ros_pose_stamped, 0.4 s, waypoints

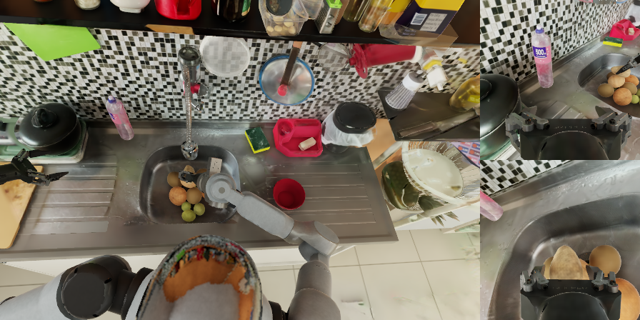R 450 203 114, 40 52 -75, 31 -85 -42, 72. L 304 578 280, 71 -41 -57, -50 -86 -1, 102. Camera -2 -3 1113, 50 2 -87, 23 -97 11
right_pose: {position: {x: 0.4500, y: 0.2030, z: 0.1142}, orientation: {x: -0.931, y: -0.099, z: -0.242, w: 0.254}}
right_gripper: {position: 0.0724}
left_pose: {position: {x: 0.3039, y: 0.5778, z: 0.2801}, orientation: {x: 0.855, y: -0.232, z: 0.449, w: 0.117}}
left_gripper: {position: 0.1018}

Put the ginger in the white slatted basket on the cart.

right_pose: {position: {x: 0.4498, y: 0.2025, z: 0.1140}, orientation: {x: -0.931, y: -0.100, z: -0.242, w: 0.253}}
right_gripper: {position: 0.0317}
